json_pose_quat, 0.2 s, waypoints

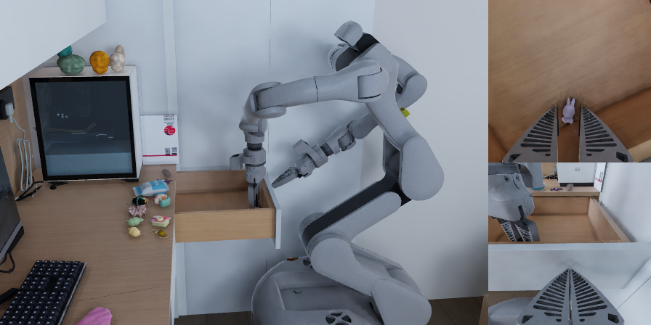R 221 -243 -54, 82 0 -57, -1 -100 -1, 0. L 320 -129 -92, -1 0 -100, -43 -90 1, 39. Camera 561 1720 768, -10 -93 -34, -99 11 0
{"right": {"position": [0.221, -0.243, -0.054], "rotation": [0.001, -0.887, 0.006, -0.461], "gripper": 0.000}, "left": {"position": [0.320, -0.129, -0.092], "rotation": [0.003, 0.975, -0.223, -0.005], "gripper": 0.039}}

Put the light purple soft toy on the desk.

{"left": {"position": [0.322, -0.131, -0.102], "rotation": [0.003, 0.975, -0.223, 0.000], "gripper": 0.036}}
